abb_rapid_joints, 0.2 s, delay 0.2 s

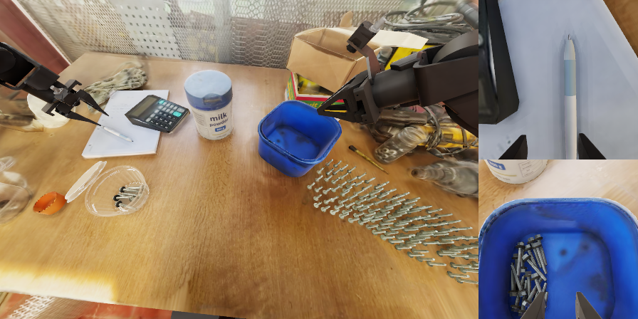R joints -58 57 54 -127 -78 -12 65, 495 -149 191, 41 52 -75, 78 -62 0, 20. L joints 77 -70 -80 82 -38 -68 53, 529 454 92, 11 -38 -92, -89 39 -26, 33. Torso joints 124. Base. Camera 218 26 410, 52 2 -85, 6 -100 1
T_ROB_R: MoveAbsJ [-58.1,56.9,54.4,-127.2,-77.8,-11.9,65.2], vmax, fine, tool0;
T_ROB_R: g_MoveTo 19.8;
T_ROB_L: MoveAbsJ [76.8,-70.4,-79.6,81.8,-38.5,-68.4,53.3], vmax, fine, tool0;
T_ROB_L: g_MoveTo 32.6;
Set_torso [123.9];
Set_base [0.0,0.0,0.0];

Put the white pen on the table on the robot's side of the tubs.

T_ROB_R: g_MoveTo 19.6;
T_ROB_L: MoveAbsJ [77.0,-65.9,-84.0,78.2,-42.1,-70.6,56.0], vmax, fine, tool0;
T_ROB_L: g_MoveTo 34.0;
